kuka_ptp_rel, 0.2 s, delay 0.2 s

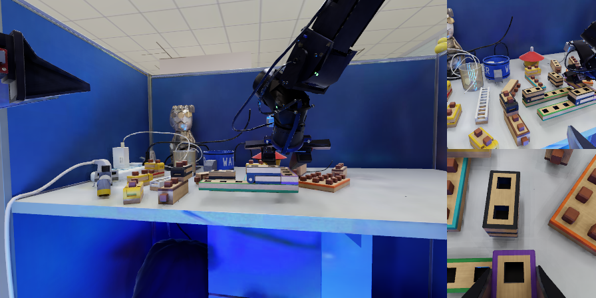R joints 29 104 58 -3 27 28, 427 -158 59, 71 -11 -70, -16 -99 -1, 31. L joints -19 3 2 2 14 1, 217 190 193, 85 -53 1, -53 -85 0, 88. Camera -54 -23 124, 100 1 -4, 1 -100 -1

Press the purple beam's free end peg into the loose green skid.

R: PTP_REL {A1 -0.01, A2 0.56, A3 -0.14, A4 0.49, A5 -0.47, A6 -0.30}
R: GRIP(17.2)
